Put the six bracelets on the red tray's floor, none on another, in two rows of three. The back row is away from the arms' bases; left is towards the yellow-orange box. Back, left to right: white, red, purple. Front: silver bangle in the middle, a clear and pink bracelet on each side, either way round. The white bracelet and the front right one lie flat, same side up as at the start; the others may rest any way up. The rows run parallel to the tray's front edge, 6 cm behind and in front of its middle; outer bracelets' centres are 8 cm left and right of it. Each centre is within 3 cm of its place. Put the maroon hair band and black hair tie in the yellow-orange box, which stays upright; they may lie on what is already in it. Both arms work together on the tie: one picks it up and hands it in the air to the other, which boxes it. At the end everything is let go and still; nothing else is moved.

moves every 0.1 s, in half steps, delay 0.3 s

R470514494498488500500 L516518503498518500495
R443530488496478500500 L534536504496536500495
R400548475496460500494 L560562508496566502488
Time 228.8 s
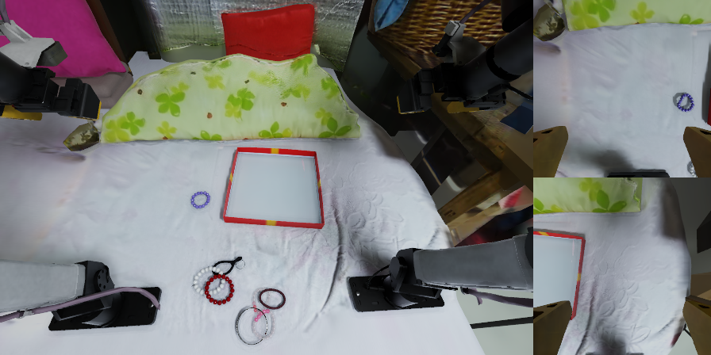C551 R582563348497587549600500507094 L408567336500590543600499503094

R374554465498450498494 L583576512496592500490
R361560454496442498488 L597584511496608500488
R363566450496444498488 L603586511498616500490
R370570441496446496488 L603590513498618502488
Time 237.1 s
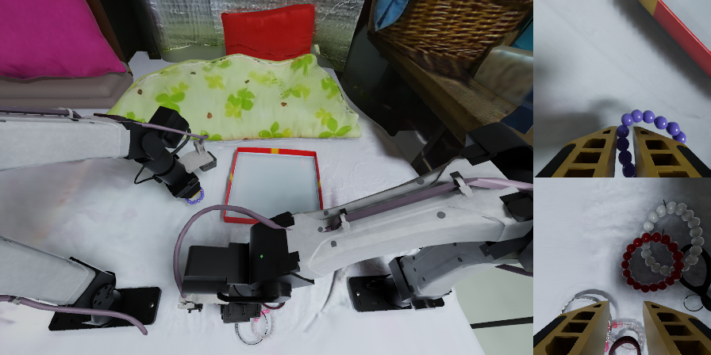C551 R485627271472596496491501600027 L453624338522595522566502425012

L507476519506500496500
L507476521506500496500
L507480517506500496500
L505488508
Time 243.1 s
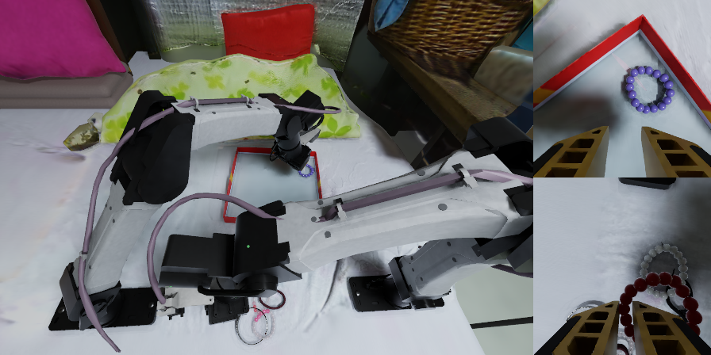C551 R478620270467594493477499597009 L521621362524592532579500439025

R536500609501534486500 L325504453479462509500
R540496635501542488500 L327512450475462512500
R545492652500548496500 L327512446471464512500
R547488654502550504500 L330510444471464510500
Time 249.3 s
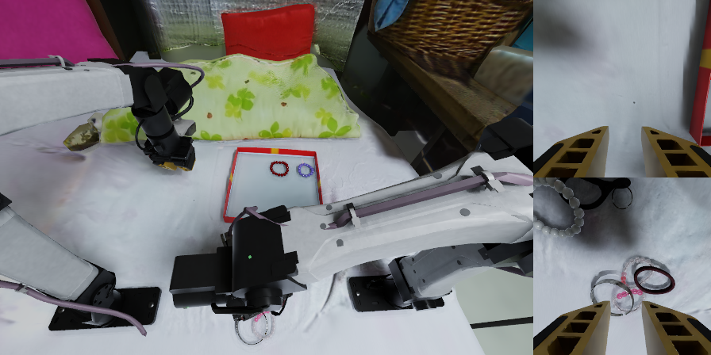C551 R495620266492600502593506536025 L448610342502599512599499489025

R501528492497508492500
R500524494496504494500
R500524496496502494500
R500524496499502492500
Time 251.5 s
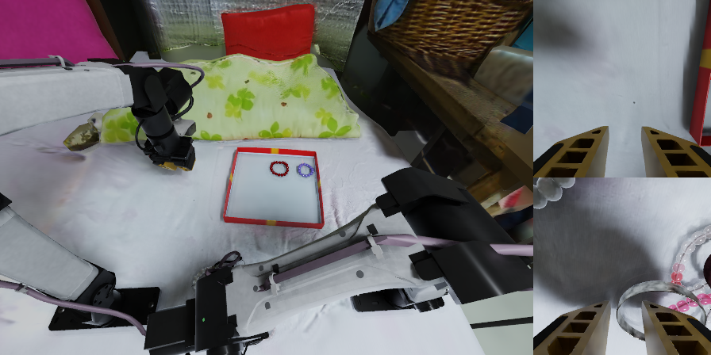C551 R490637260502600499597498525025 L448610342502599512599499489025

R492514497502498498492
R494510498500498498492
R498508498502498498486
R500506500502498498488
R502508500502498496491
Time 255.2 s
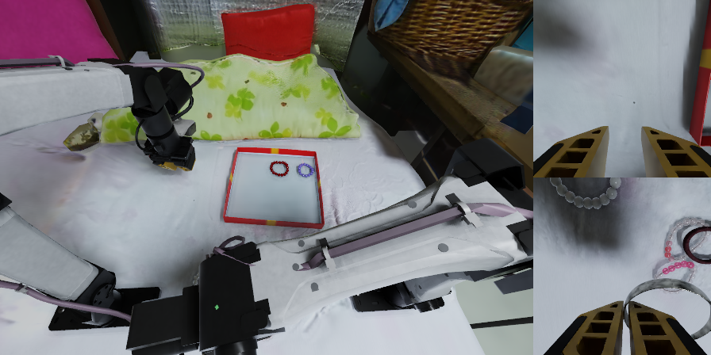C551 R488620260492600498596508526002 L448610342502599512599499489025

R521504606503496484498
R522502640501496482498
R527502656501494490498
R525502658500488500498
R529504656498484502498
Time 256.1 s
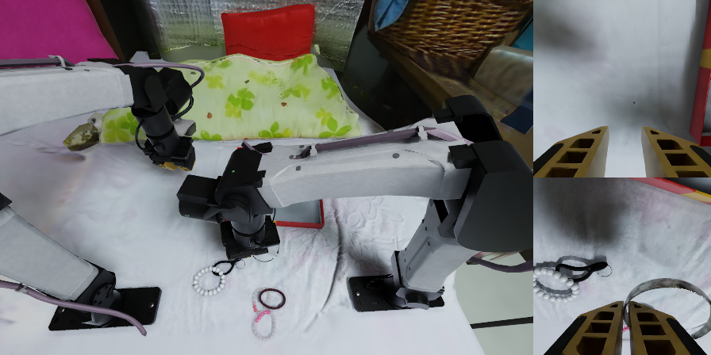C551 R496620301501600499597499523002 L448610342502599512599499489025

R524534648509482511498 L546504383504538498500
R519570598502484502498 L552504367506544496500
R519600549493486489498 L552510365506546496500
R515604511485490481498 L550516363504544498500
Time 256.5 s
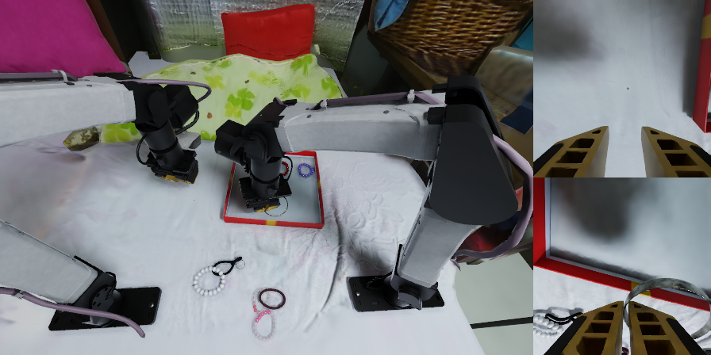C551 R501620330494600504596505527002 L453614326503600509596500473025

R517592493483492483498 L550518365502540498500
R515560493489496489498 L550518367505538492505
R512542495492498493498 L549518369509536489505
R515534493492500493498 L545520375509532483500
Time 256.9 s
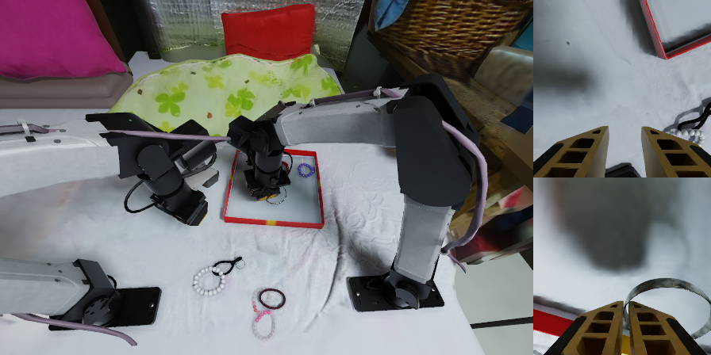C551 R502630334498600501595501531002 L462617305507599508585499448025

R515534493492500493498 L542524383508528478500
R515534493492502493524 L526530422505516486500
R515532493492502493524 L513534453502506494500
R513522493492500493514 L501524486
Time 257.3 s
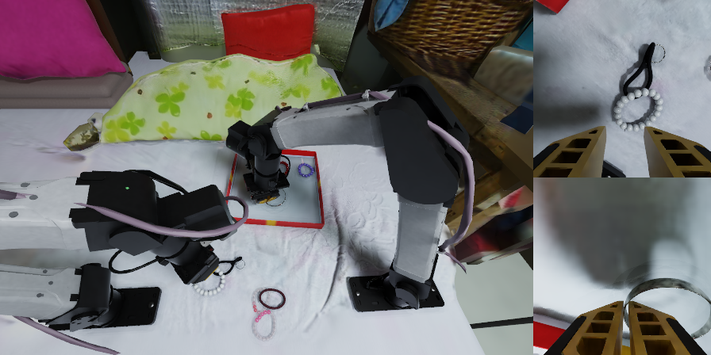C551 R502631334498600501595501532002 L472621282519598508567493426030

R506508496496500498500 L494514498504496502500
R504488500 L494504506504496500500
R502478500500502504500 L496502506
R500478502 L496502506
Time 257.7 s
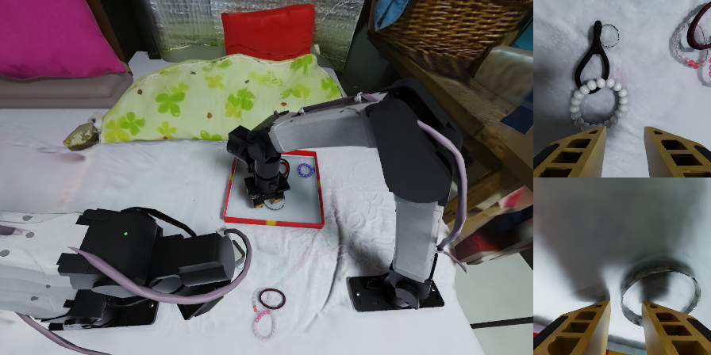C551 R503634333501600499595500532025 L474625275522597506564490424030

R500478502 L496502506
R500478502502502506500 L498500506
R498478502502502506500 L500498504
R500480502 L500496502
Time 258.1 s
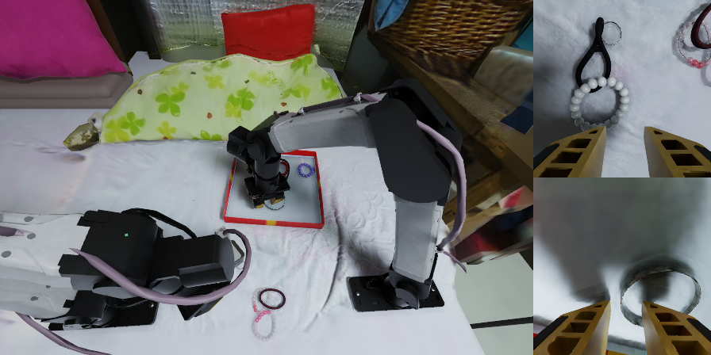C551 R503634333501600499595499533025 L473626275521597507565491424030

R500478502
R500480502
R498486500
R498494498
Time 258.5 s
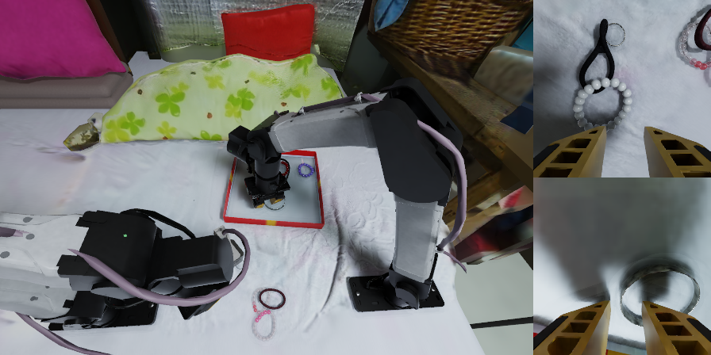C551 R503634334500600500595500532025 L473625276522597508565492424030

hold
hold
hold
hold
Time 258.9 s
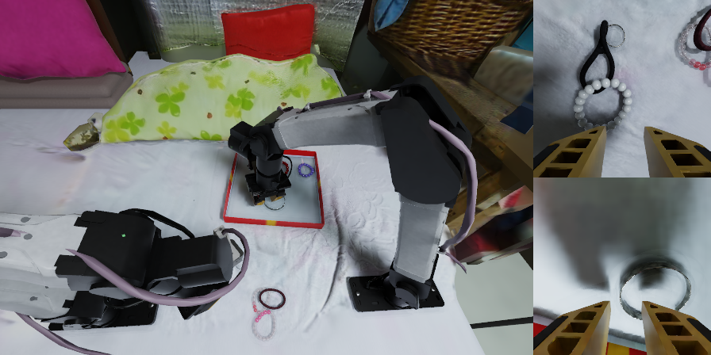C551 R503632334499600500595501532025 L474625276522597508565492424030

R500490500 L516518505500500506500
R500480500502500502500 L531534508499502508500
R496464504506500506500 L526550508499502516500
R491448507509500511500 L514550505499502518500
R519436483502502498500 L508542503499502514500
R545432463495504488500 L508534503499502512500
R570436441506506494500 L506528502499502510500
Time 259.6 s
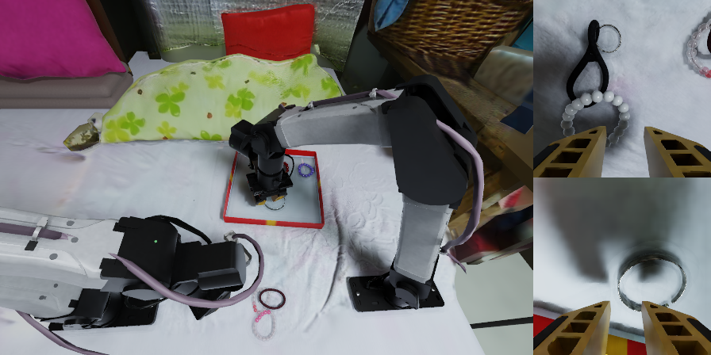C551 R505627332499600500595501532025 L476634276514599508565497424030

R583444430519510509500 L504524502499502508500
R604452415525510512500 L506518502500502506500
R604460417526512508500 L504518502500502506500
R580474440520510503500 L502516502500502506494
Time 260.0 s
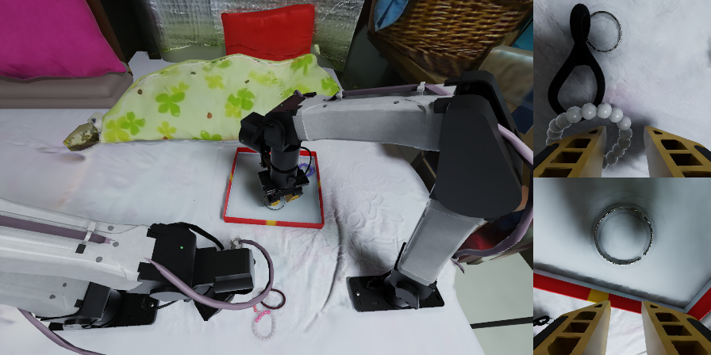C551 R517618322502600499596499530025 L476637276510599507565499424030

R561486458514510499500 L500512500498502506494
R533498482510508495500 L498508500498502504488
R514504497506506494500 L496506500498502504488
R504506504505504492500 L496506498498502504489
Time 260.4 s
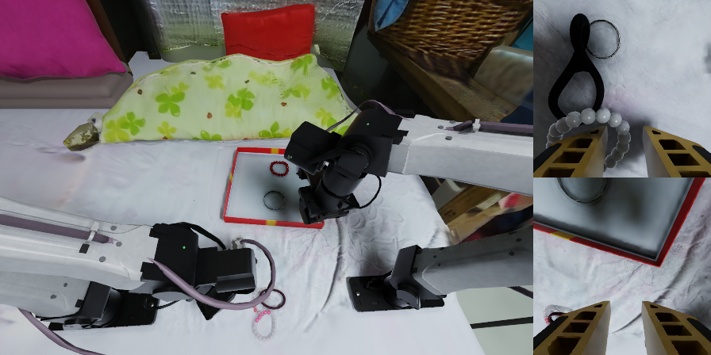C551 R533611309494599509597503526025 L477637277511599508565499424025

R504506504505502492500 L496508498498502504492
R502506504504502494500 L496500498498502502493
R502506506504500494500 L496490498498502500494
R504506504502500494500 L498478498498502496495
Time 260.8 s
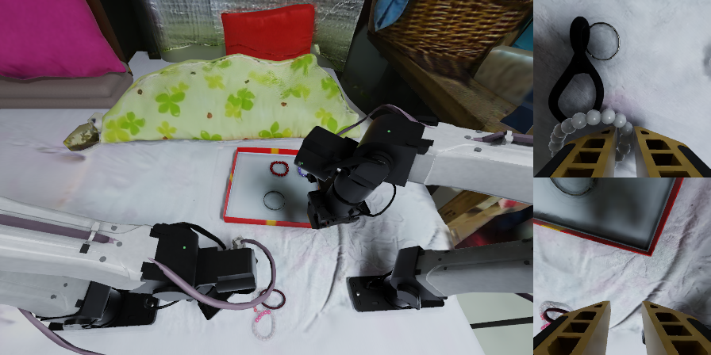C551 R534610308495599510597503524025 L477637277511599509566499424011

R502506504 L500466498499502490495
R500506502 L506450500499502484504
L506442500499502480500
L508432499499504482500
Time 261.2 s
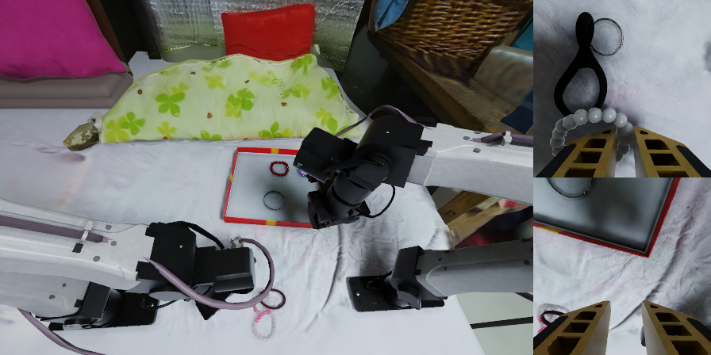C551 R534611309497599512597500524025 L476634277512599509565499424011

L510422499499504484500
L516440499499504488500
L528454502499502486500
L522472502499502492500
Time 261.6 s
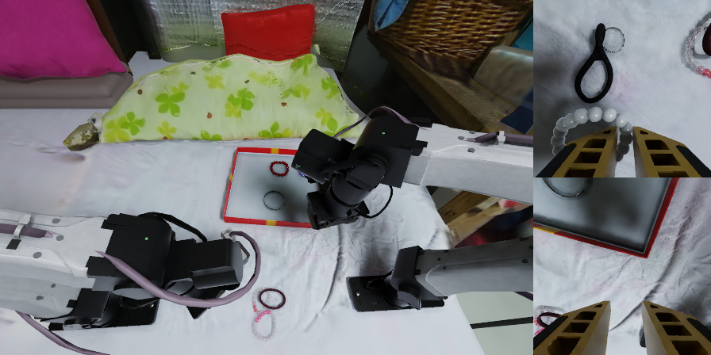C551 R535611309498599512597499524025 L474626276518598509565495424011

L520478499498502494500
L520478501498502494500
L520478501498502494500
L516484499498502494500
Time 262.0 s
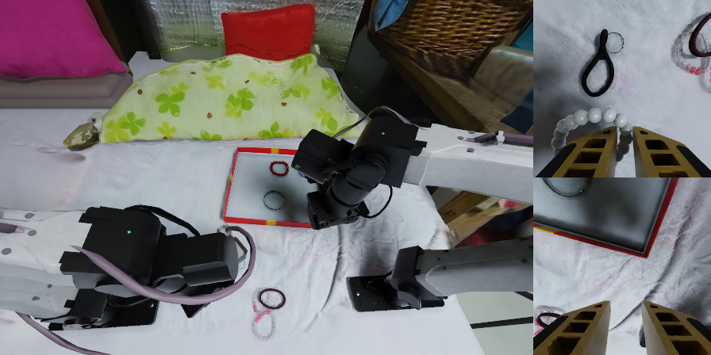C551 R535611309498599512597499524025 L475624277521597509565494424011

L508492499
L504498500
L504498500
hold
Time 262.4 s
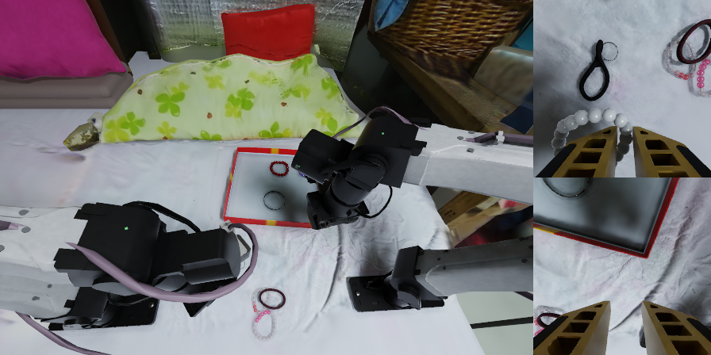C551 R535611309498599512597499524025 L477621277523597509564492424011

hold
hold
L506500532504512502500
L511500565508522503500
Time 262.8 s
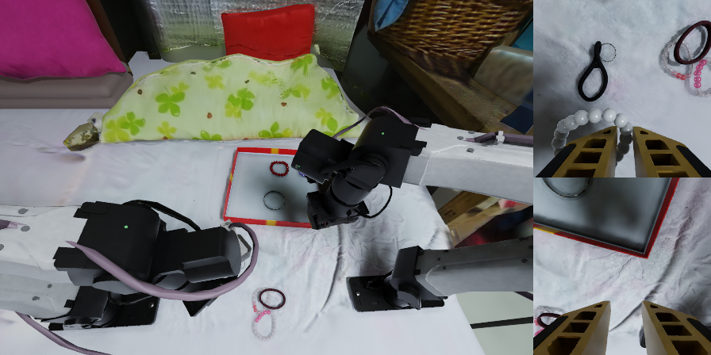C551 R535611309498599512597499524025 L477621277524597509564491424011

L520500610509542511500
L526500636509560519500
R486504475500486500500 L531500653502574522500
R471508452500470500500 L529502652496584522500
R450514414500448500500 L531502653495588514500
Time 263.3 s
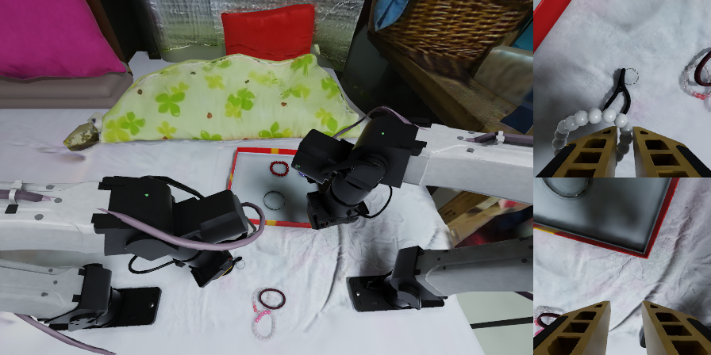C551 R534611308498599512597499525025 L481620298518598509556498417011

R435518393500436500500 L533502651498590504500
R429522377500428500500 L533502651494588502500
R429524375500426498500 L533504651490586503500
R429524375500426496500 L537512651498582496500
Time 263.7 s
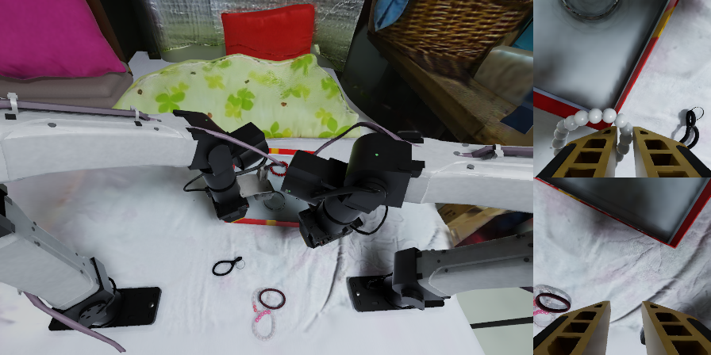C551 R526613296494599511586500551025 L484620324511599502529499404011

R423518374500422496500 L537520651511580487500
R412510377497424510500 L527550602509564489500
R406508379495424520500 L516582555502548494500
R432512411495442520500 L511586513494530500500
